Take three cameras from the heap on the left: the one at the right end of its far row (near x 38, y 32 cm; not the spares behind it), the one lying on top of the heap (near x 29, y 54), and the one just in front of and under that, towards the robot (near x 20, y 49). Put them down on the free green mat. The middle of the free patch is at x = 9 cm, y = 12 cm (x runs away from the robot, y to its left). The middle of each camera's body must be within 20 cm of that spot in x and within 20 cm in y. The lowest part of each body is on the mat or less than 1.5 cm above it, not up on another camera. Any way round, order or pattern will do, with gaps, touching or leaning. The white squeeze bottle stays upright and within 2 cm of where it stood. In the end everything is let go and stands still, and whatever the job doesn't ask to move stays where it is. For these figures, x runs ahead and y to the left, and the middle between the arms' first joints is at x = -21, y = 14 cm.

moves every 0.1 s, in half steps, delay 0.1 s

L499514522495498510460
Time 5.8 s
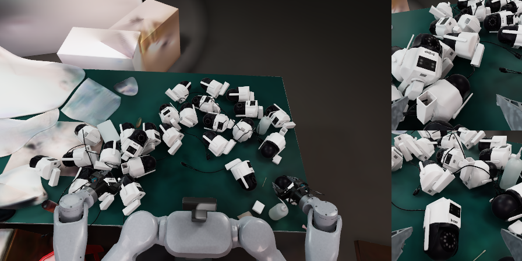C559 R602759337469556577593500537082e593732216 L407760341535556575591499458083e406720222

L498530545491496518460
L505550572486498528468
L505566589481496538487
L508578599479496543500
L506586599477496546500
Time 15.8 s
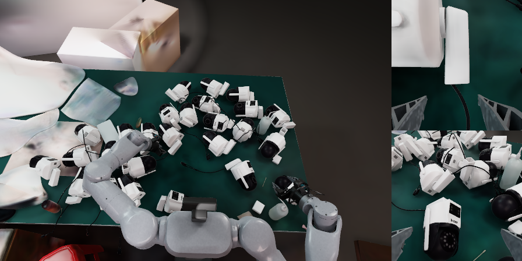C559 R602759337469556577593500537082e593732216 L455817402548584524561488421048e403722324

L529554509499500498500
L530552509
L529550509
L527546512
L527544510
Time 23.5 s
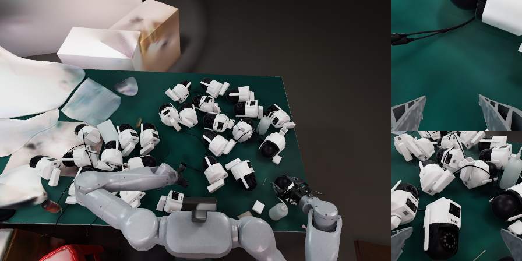C559 R602759337469556577593500537082e593732216 L479809355527592529581495441050e393724310

L372470539499448517500
L373466537501448516500
L374464532503446514500
L374462526503446514500
L372460522503446514500
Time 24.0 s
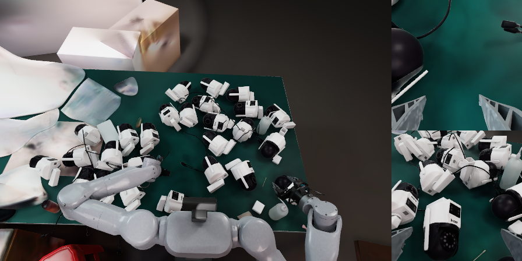C559 R602759337469556577593500537082e593732216 L446801362497594534599508486050e386719297

L372456516502446512500
L371454512502444512500
L379456509504448511500
L388458506503452509500
L414468502502462506500
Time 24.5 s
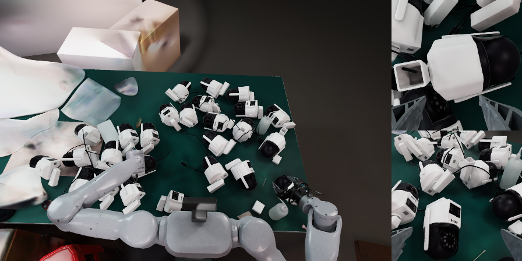C559 R602759337469556577593500537082e593732216 L415790364472592528593519532050e383718288

L440476503502474506500
L471488501501488502500
L490496501
hold
hold
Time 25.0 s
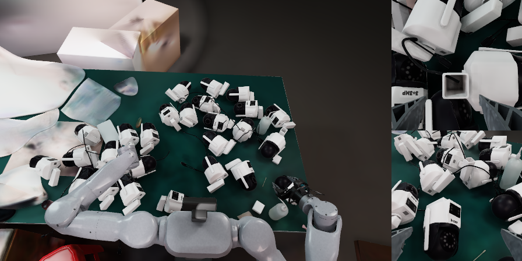C559 R602759337469556577593500537082e593732216 L407787365467591525588520543050e383717286

hold
L497516503501500502500
L494530506502500506500
L491546505500500506500
L490554508499500504500
L485552507
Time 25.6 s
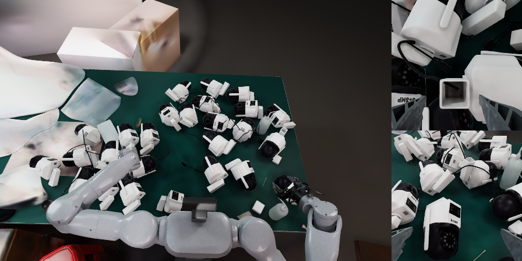C559 R602759337469556577593500537082e593732216 L405794367464589527587522543050e383718288

L484548508
L485536505
L491528503
L496516501
L497508499
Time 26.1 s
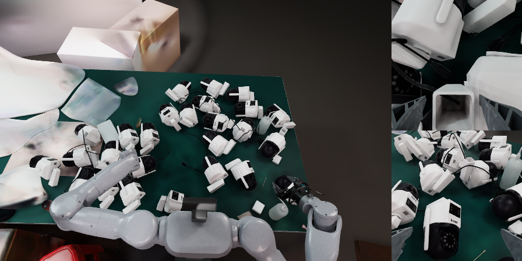C559 R602759337469556577593500537082e593732216 L402802369464589527587523543050e384719290

L499502498
hold
L499502498501500502460
L499502498501500502460
L501502497498502501464
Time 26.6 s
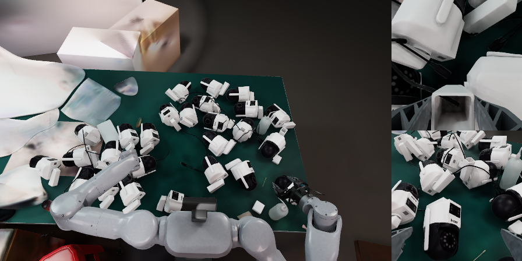C559 R602759337469556577593500537082e593732216 L402802369463589527587523543036e384719290

L499502498498500501465
L504482499500500500465
L506462500500500500465
L543454502502504499490
L580456505504506501490
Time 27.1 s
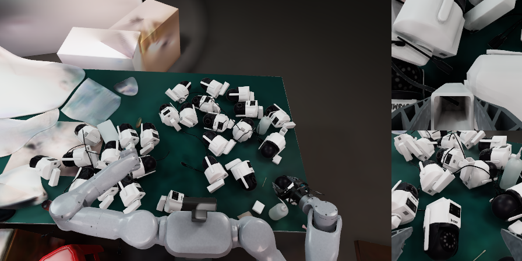C559 R602759337469556577593500537082e593732216 L405798367463589525587524543036e385719293

L617478503506512498490
L629496501506514498490
L633498489502514499490
L633492480500512500490
L633488480499514498490e559470598
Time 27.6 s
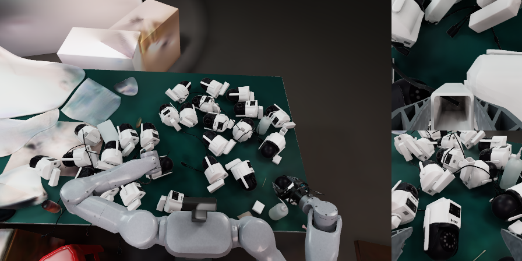C559 R602759337469556577593500537082e593732216 L435795364465589529590523536036e392717309

L633488482502516499490e576448605
L621492491503518503490
L614502495503520501490
L579518497503514501490
L550526498502510499490e556480540
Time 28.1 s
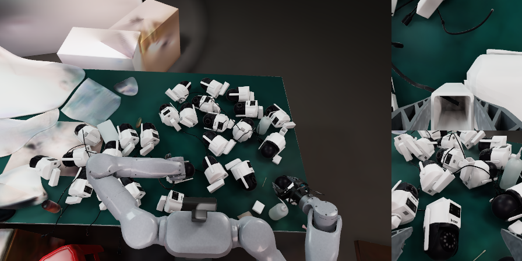C559 R602759337469556577593500537082e593732216 L464797360469589533594523524036e408712329

L522516501e532476521
L504498507
L501494508
L502496506
L502496506
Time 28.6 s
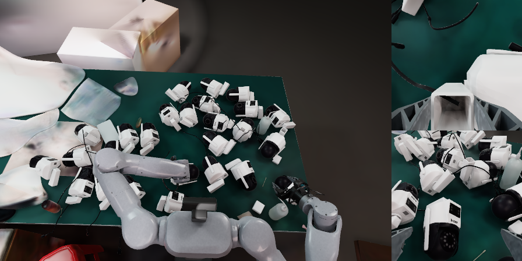C559 R602759337469556577593500537082e593732216 L466799360470589533595523523036e413710333

L501496504
L501498504
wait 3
L502508499498500501490
L502516499496498501490
L499520498e520480510
L499518498496500501490e523470511
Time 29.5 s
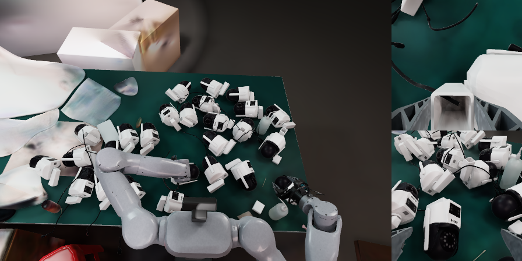C559 R602759337469556577593500537082e593732216 L467802360470590532595523523036e414709333

L494506502
L496502501
hold
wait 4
L500500500500500500516
L500500500500500500516
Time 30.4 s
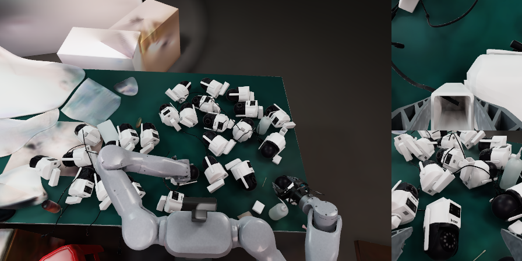C559 R602759337469556577593500537082e593732216 L466802360469590532594524523037e417705334

L506484494498500501514e513468502
L511468488e517456501
L516440490
L516426486
L516420503
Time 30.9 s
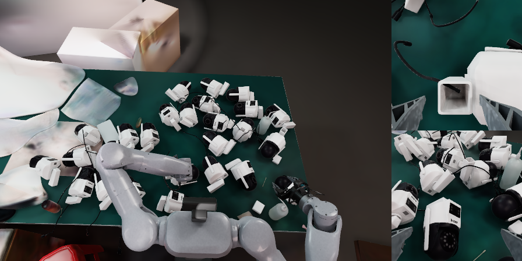C559 R602759337469556577593500537082e593732216 L469792357469590530594525523051e418698333

L506420519
L503436520e495458479
L501454516e499464484
L499476509
L499492504
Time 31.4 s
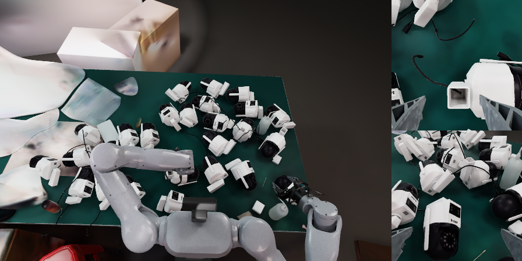C559 R602759337469556577593500537082e593732216 L470778360469590531594524522051e418690330

hold
hold
hold
hold
hold
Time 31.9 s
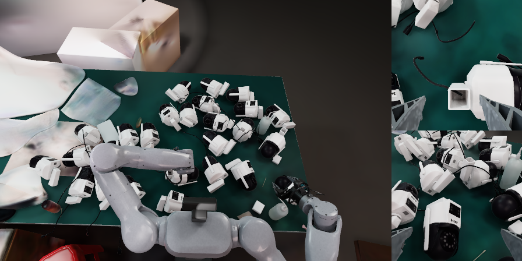C559 R602759337469556577593500537082e593732216 L470778360469590531594524522051e418690329

hold
hold
hold
hold
hold
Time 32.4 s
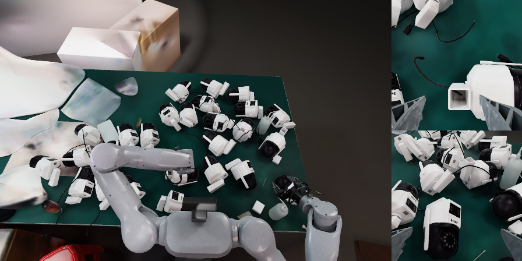C559 R602759337469556577593500537082e593732216 L470778360469590531594524522051e418690329

hold
hold
hold
hold
